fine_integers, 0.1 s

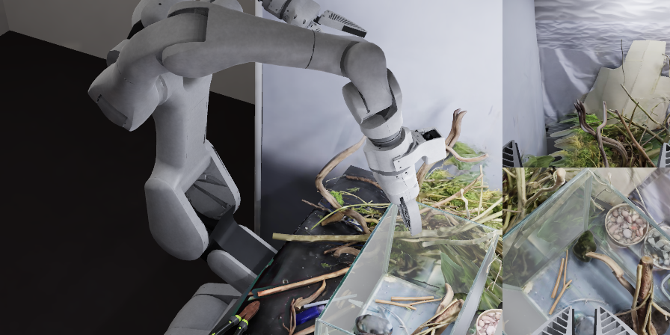R 315 -94 307, 26 20 -94, 68 -73 3, 17. L 18 333 408, 93 0 -36, 0 -100 0, 119. Base. Camera 523 -1181 1311, -35 69 -63, 89 46 0
31494,-9364,30725,-27934,-11110,-4905,1691,1769,33300,40758,-25893,19,-17761,11889,0,0,0

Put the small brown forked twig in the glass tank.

31577,-9453,30852,-27934,-11110,-4905,1844,1766,33299,40760,-25899,14,-17756,11889,0,0,0
